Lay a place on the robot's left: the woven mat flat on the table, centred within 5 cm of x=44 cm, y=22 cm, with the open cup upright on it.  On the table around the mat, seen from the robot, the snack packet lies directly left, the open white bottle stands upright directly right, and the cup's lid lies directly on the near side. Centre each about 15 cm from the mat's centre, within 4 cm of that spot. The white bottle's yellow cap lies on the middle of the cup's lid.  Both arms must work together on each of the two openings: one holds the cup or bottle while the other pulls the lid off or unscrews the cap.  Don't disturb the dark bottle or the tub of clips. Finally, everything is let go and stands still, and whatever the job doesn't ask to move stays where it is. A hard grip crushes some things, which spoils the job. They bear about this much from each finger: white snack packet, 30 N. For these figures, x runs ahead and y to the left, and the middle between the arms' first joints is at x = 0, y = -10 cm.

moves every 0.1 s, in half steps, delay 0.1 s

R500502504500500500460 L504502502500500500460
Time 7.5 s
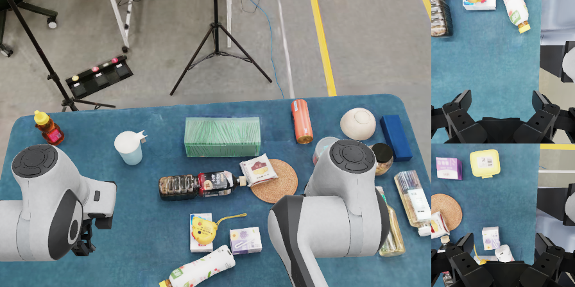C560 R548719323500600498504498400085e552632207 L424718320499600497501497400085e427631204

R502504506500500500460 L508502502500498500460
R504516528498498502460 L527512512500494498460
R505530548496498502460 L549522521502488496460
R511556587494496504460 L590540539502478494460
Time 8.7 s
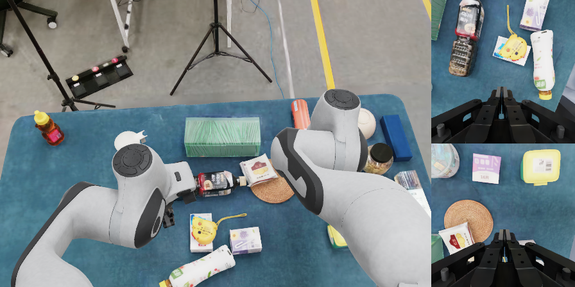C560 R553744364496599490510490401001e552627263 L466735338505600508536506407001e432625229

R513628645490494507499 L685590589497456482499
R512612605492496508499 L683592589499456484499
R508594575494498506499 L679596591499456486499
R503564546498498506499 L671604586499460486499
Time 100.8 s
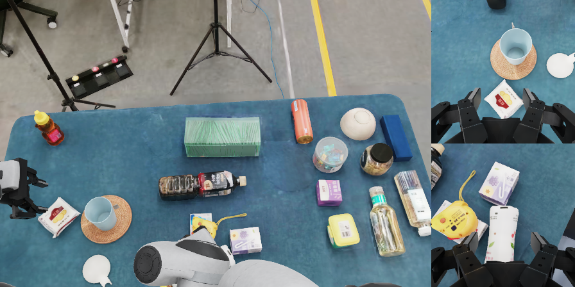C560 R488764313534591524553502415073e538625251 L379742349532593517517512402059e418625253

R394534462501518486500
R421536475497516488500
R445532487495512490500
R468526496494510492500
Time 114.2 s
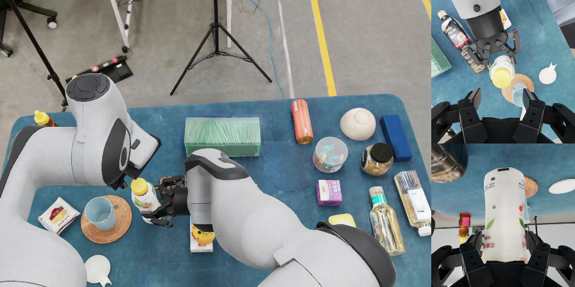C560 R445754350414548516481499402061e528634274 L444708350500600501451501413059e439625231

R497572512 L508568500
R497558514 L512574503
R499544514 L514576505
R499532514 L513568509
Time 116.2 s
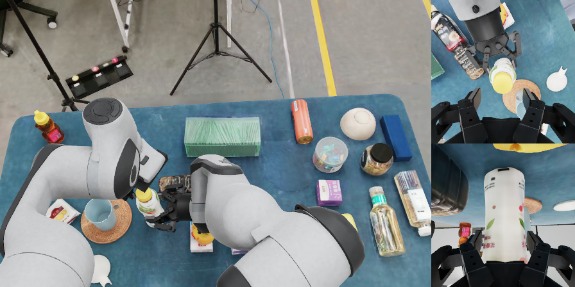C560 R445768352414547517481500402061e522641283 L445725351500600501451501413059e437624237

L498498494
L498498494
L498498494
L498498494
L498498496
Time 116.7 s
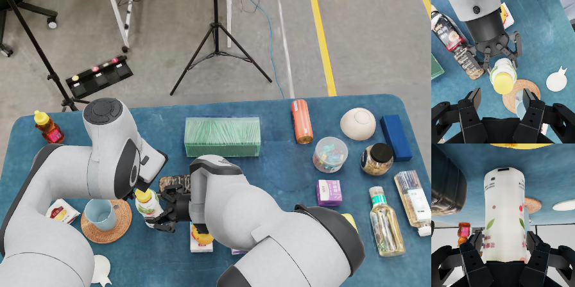C560 R444768352413547517481500402061e522641283 L445726351500600500451500413059e437624237

L498498496
L498498496
L498498496
L498498498
L498498498
L498500496
L498502496
L498514496
L498526496
L498546496
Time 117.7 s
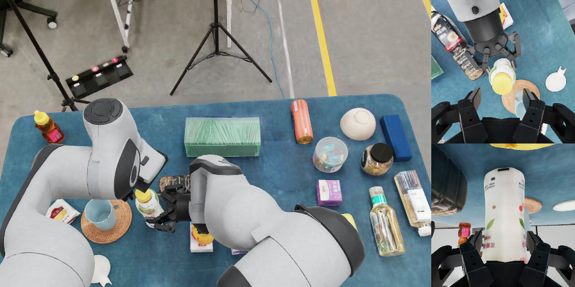C560 R445768352414548517481500402061e522641283 L445726350500600500451500413059e437624237

L500564500
L502572504
L504576508
L505566512
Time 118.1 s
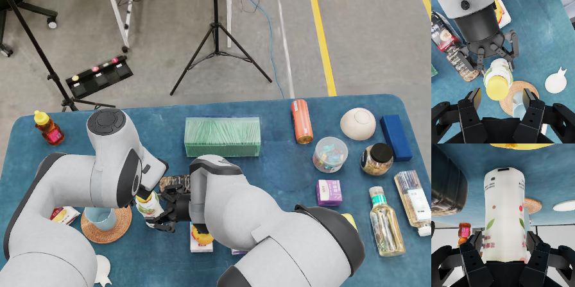C560 R445768352414548517481500402061e522641283 L445732349499600500451499413059e437624238

L505556516
L507540516
L507530516
L507522516
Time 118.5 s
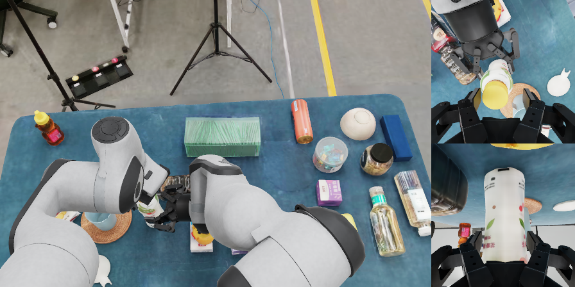C560 R445768352414548517481500402061e522641283 L445738348499600500451499413059e436624241

L505518516
L505518516
L505518514
L505516512500500496460
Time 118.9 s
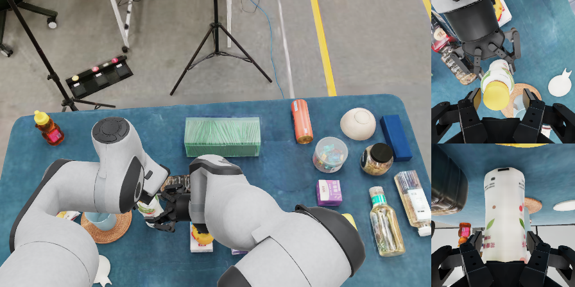C560 R445767352414548517481500402061e522640282 L445738349499600500451500413059e436624242

L504514508500500498460
L502508506500500498460
L502500504500500500460
L500500500498500500462
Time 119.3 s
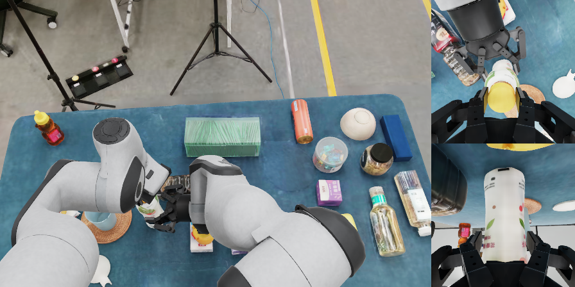C560 R445768351414548517481500402061e522640282 L445740350500600501450501413038e435624244

L500500500498500500462
L500500500498500500462
hold
hold
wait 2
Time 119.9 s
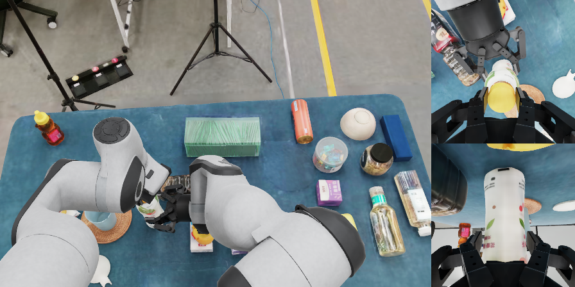C560 R445768351414548517481500402061e522640282 L445740350500600501450501413038e435624244

hold
hold
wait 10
L498500498500492500490
L498500498500482500490
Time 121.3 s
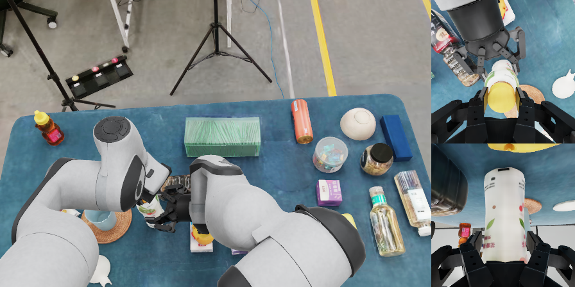C560 R445768352414548517481500402061e522640282 L446740351500600500451500413038e435624244

L498500498500446500490
L498500498500414500490
L498498500500384500490
L498498500500366500490
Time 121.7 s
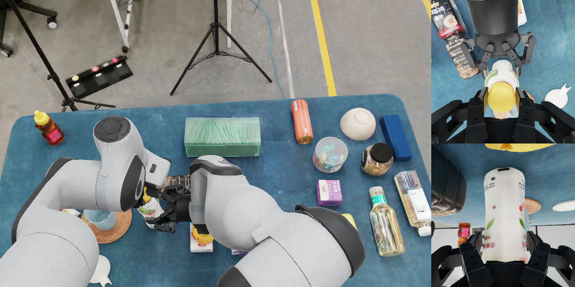C560 R445768351414548517481500402061e522640282 L446740350500600500479500402038e435624244

L498496498500358500490
L498496498502354498490
L498496496502352498490
L500496494502350498490
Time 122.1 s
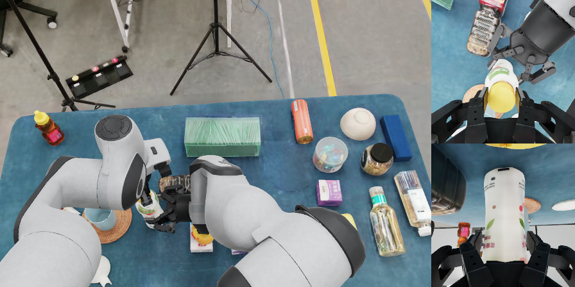C560 R445767351414547517481500402061e522640282 L445740351499600500551501414038e436624245

L500496492502350496490
L500494492502348496490
L501496490502348496490
L501500488502348496490
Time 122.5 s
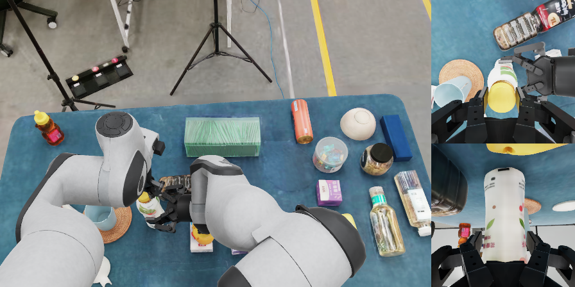C560 R445768351414548517481500402061e522640282 L445739352498600499597502476038e437625245

R496498502 L501504486502372496490
R496498500 L501502486504394496490
R496498500 L503502486504432498490
R496498500 L503502486504460498490
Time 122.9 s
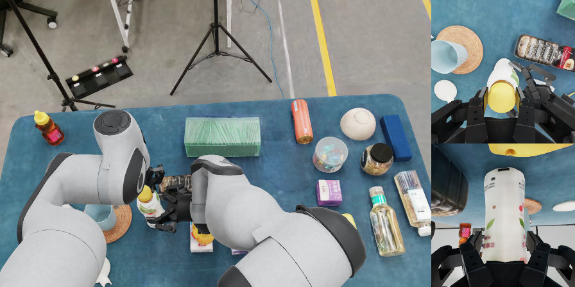C560 R445768352414548517481500402061e522640282 L445739352499600498592502539038e439625245

R496498500 L503496486504480498490
R494498500 L503488486504490498490
R496498500 L503474486504494498490
R496498500 L503462486504494498490
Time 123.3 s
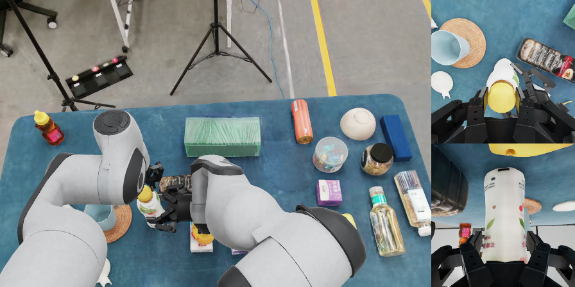C560 R445768352414548517481500402061e522640282 L445738352499600498587502549038e439625245

L505452486504496498490
R500504500 L507446486
R502512498 L509450487
R506518498 L511458487
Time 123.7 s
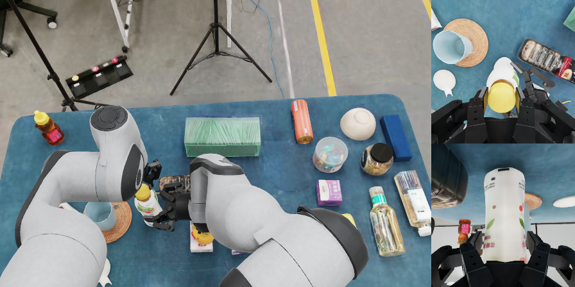C560 R444765352413546517481501402061e523640282 L444735352499600498587502550038e440625243

R506520498 L511466487
R506520498 L511474489506500496490
R506520498 L509476490506500496490
R506518500 L509478490506500496490
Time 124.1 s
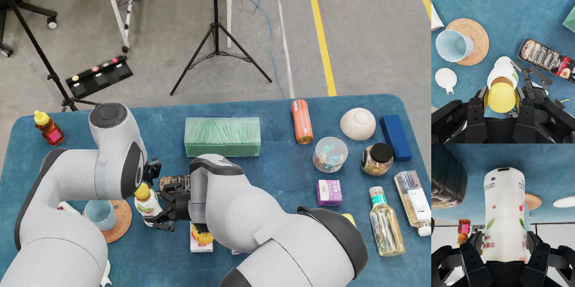C560 R444766352413547517481501402061e523640282 L444733352499600497586502551038e441625242

R504512500 L509478490506500498490
R502506502 L505478490
R500500504 L503482490
R500498504 L498488492
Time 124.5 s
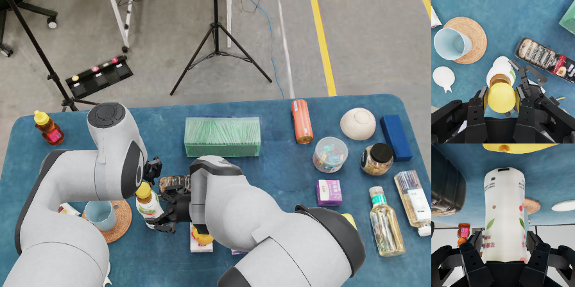C560 R445768351414548517481500402061e522640282 L446731351501600498586500551038e442625240

R500498504 L498496494
R500498504 L498502496
R500498504 L502506500
R500498504 L504506502
